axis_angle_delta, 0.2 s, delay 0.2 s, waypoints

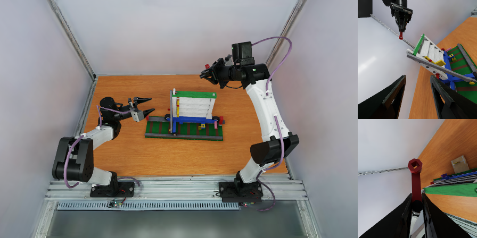R 395 -123 374, 51 65 -56, -33 -46 -83, 16. L 331 123 245, 37 -93 -1, -56 -22 -80, 48. Camera -173 -9 944, 52 0 -85, 0 -100 0

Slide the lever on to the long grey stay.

right position: -5.0 5.0 0.0; rotation: 0.93 0.13 0.33 16.2; gripper: 0.0
left position: -2.5 -1.0 0.0; rotation: 0.54 -0.78 0.32 10.0; gripper: 4.8
